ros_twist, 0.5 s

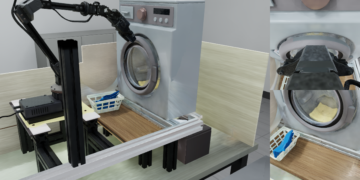R 289 14 334, 74 1 -67, 1 -100 -1, 30. Camera -299 -882 497, 53 78 -33, 83 -56 0

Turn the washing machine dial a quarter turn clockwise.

twist: {linear: {x: 0.016, y: -0.002, z: 0.077}, angular: {x: 0.02, y: -0.65, z: 0.04}}
gripper: {position: 0.056}
